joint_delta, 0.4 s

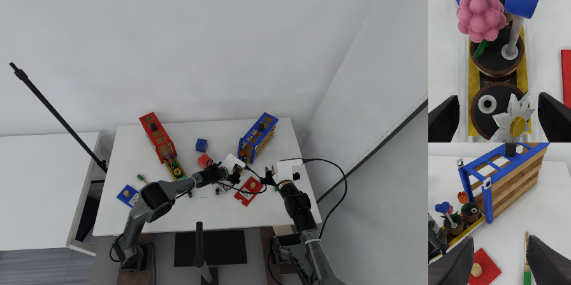R joints 6 43 -33 1 28 -1, 253 -270 226, 82 7 -56, 9 -100 0, 45. L joints -55 121 -86 15 25 -27, 334 -115 49, 42 -36 -83, -65 -76 0, 67. Camera -150 -37 1032, 56 -1 -83, -4 -100 -2

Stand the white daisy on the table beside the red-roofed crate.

R500500500500500500499 L500499500500500500474
